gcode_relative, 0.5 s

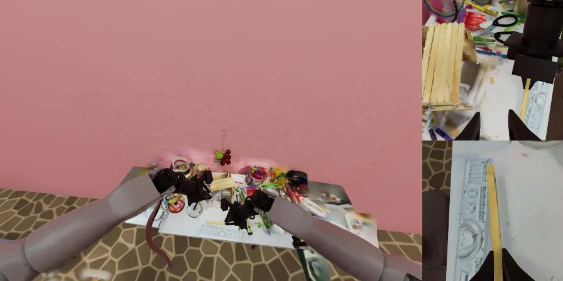R 432 -14 30, -8 60 -80, 98 -11 -18, 7. L 487 71 174, 14 -70 -70, -98 -20 0, 25. Base. Camera 157 58 755, 76 0 -65, 1 -100 0

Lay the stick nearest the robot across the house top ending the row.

T1 G91 G1 X20.0 Y-7.4 Z58.5 A0.8 B0.5 C7.9 S4.9
T2 G91 G1 X0.7 Y-7.1 Z-1.5 A-0.2 B-0.1 C0.0 S26.0
